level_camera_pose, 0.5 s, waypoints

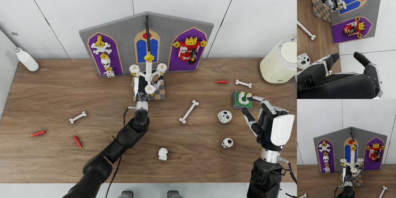R 321 601 249, -42 37 83, 11 -89 45, 32, tips -9 128 179, -6 181 173, -12 129 110, -34 125 105, -51 127 109. L 51 740 445, 88 -23 42, -45 -12 88, 8, tips 50 142 167, 46 171 161, 41 131 105, 62 128 97, 78 128 96. Camera 849, 0 91 41, 100 0 0
R580650312458537583511411545032t500500500i500500500m500500500r500500500l500500500 L513685361588477542455488588008t500500500i500500500m500500500r500500500l500500500

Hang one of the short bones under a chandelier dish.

R580650312458537583511411545037 L513686360589480541456488589000
